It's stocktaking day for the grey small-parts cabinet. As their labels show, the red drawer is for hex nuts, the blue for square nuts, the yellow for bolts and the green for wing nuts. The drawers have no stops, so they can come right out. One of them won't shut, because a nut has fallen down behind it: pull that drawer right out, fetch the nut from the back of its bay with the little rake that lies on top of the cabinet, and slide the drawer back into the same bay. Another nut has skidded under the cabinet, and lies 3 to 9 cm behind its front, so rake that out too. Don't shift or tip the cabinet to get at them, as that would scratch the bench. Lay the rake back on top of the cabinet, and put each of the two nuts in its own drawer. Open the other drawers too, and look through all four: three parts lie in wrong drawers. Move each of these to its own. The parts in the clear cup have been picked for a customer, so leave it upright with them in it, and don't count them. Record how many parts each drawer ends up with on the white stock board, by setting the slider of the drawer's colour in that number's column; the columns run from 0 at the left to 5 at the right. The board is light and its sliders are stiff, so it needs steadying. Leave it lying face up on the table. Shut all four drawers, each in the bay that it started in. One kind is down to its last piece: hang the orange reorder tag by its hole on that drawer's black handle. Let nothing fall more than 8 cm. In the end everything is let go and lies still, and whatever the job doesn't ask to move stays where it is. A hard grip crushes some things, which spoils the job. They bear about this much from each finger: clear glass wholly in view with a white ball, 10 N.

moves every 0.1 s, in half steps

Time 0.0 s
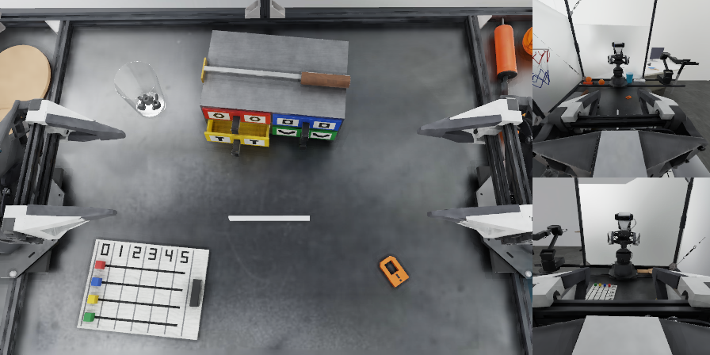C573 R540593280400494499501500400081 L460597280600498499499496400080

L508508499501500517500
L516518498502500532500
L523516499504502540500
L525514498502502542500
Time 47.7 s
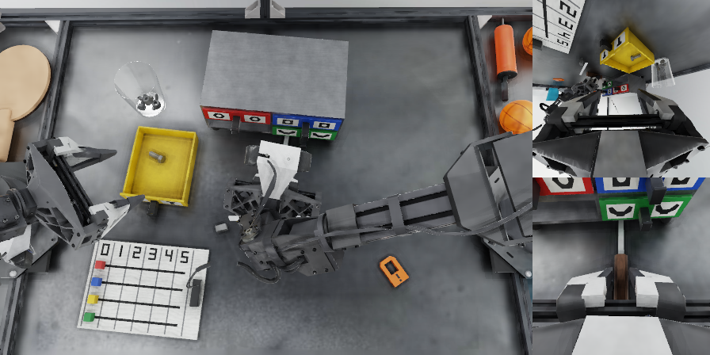C573 R506668301515573566402503519017 L447639293561566544442500581079

R500500437500494500490
R501500415500490500490
R503500403500486500490
R506502406499486498490
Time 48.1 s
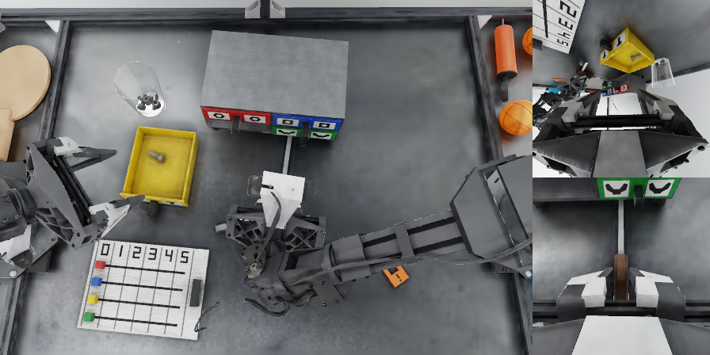C573 R506668289512573567401502515017 L447639293561566544442500581079

R509500412499488498490
R512500415499488498490
R511502413500486500490
R514502410500484500490
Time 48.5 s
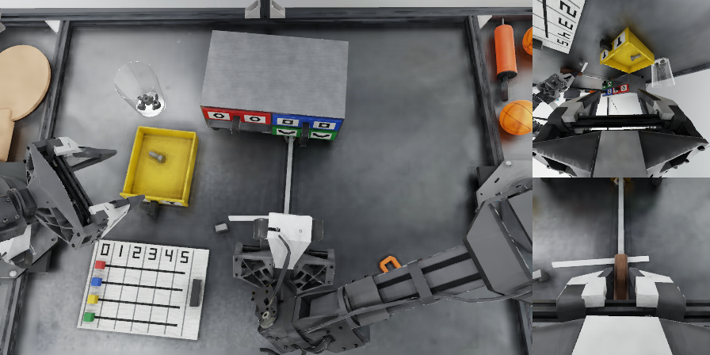C573 R508668276507573568400502508017 L447639293561566544442500581079

R516502409499484498490
R519502410499482498490
R521502409499482498490
R523502410500480500490
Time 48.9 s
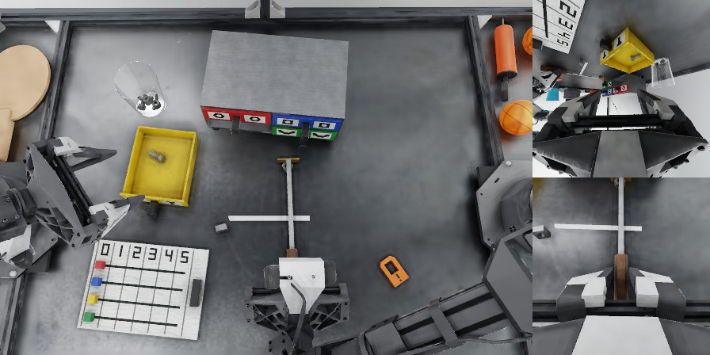C573 R511668261500573568400502498017 L447639293561566544442500581079

R525502409499480498490
R517502437499486498490
R518502445499486498490
R515500448500486500490
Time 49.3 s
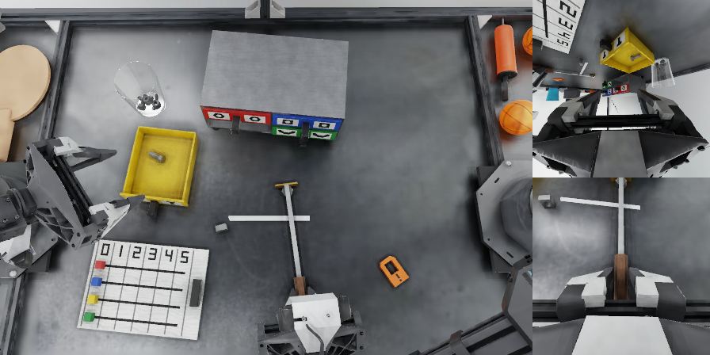C573 R514668251494573568401502489017 L447639293561566544442500581079

R517502447500486500490
R514500455500490500490
R512500462500490500490
R511502469500492500490
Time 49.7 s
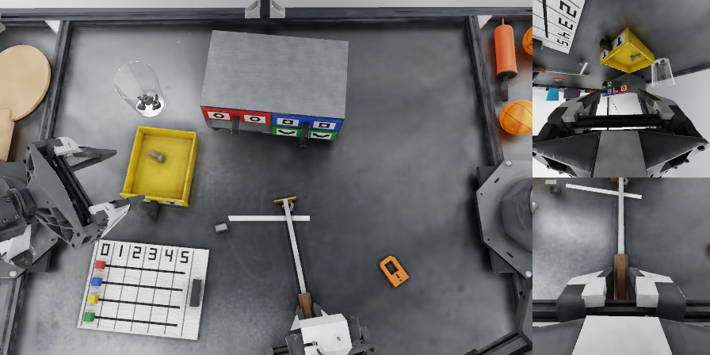C573 R516668245490573567401502483017 L447639293561566544442500581079

R509500470500492500490
R511502469500490500490
R509500470499492498490
R508500473499492498490
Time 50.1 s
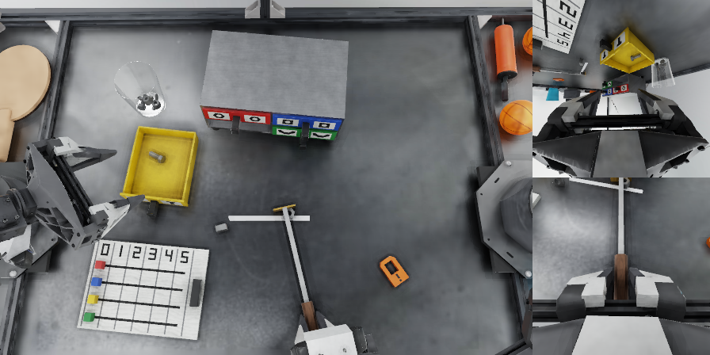C573 R517668241488573567402502480017 L447639293561566544442500581079

R509502475500492500490
R509500475502492499490
R508500477502494499490
R506502484
